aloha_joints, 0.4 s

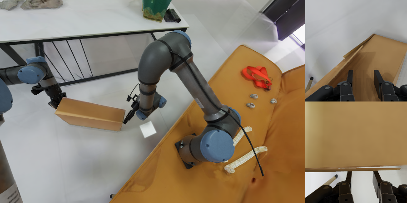R joints -69 -160 -119 -4 152 -34, 342 -144 135, -42 78 -46, 47 -24 -85, 33. L joints -95 -153 -73 -80 87 -70, 562 187 167, -58 0 -81, 73 -43 -53, 33. Camera 109 -41 1002, 31 -37 -88, -43 -88 22
[-1.662, -2.667, -1.276, -1.391, 1.527, -1.215, 0.38, -1.206, -2.794, -2.074, -0.075, 2.656, -0.587, 0.38]

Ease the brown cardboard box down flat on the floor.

[-1.670, -2.641, -1.304, -1.384, 1.522, -1.221, 0.38, -1.197, -2.773, -2.075, -0.081, 2.659, -0.570, 0.38]
